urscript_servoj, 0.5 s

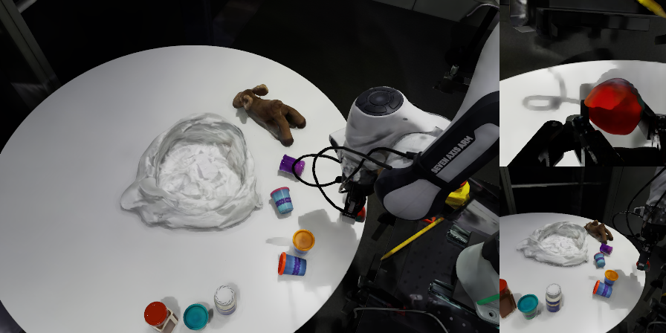R joints 4 0 -3 -167 -1 162 -4, 303 10 86, -12 -1 -99, -11 99 1, 50. Camera 304 468 866, 28 -47 -84, -86 -51 0
servoj([0.0732, -0.0016, -0.0475, -2.9222, -0.0190, 2.8291, -0.0726])
rq_move(110)

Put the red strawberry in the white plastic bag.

servoj([0.1016, 0.1562, -0.0066, -2.6363, -0.0259, 2.7023, -0.1380])
rq_move(226)
